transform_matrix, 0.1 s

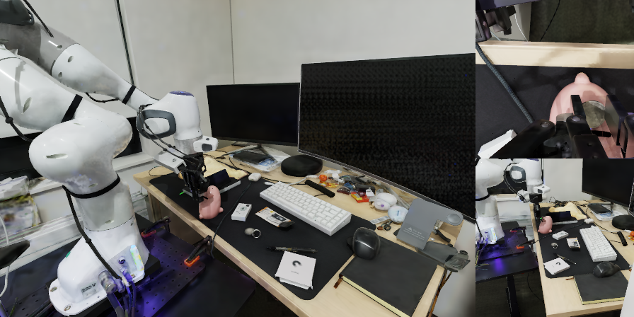R 274 -14 88, 4 -1 -100, 19 98 0, 23. Camera -214 -557 488, 75 56 -35, 59 -81 -4
matrix: -0.981 0.190 0.035 0.274 0.190 0.982 -0.010 -0.014 -0.036 -0.003 -0.999 0.088; gripper: 0.023

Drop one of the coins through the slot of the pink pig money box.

matrix: -0.981 0.190 0.036 0.276 0.190 0.982 -0.008 -0.013 -0.037 -0.001 -0.999 0.089; gripper: 0.013
